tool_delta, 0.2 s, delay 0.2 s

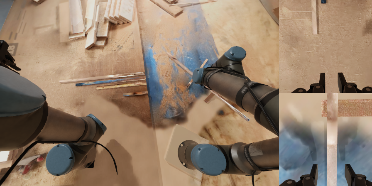R 446 749 374, 3 100 1, -75 3 -67, 47. L -635 525 328, 0 100 0, 10 0 -100, 23. Camera 755, 0 93 36, 100 0 0

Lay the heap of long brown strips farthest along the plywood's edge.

R501500499500500500454 L500500500500500500501
